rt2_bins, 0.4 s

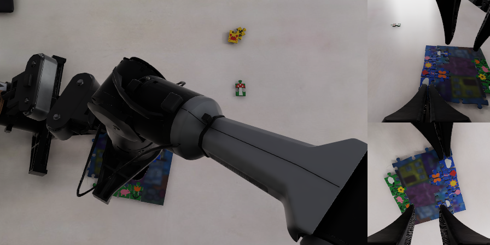R 228 6 52, 1 -1 -100, 87 -50 1, 28. L 278 62 11, -10 -89 -44, -99 10 2, 1. Camera 19 -10 831, 31 -6 -95, -1 -100 6

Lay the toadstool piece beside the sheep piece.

0 145 102 126 128 129 93 181 128 128 128 128 128 128 252
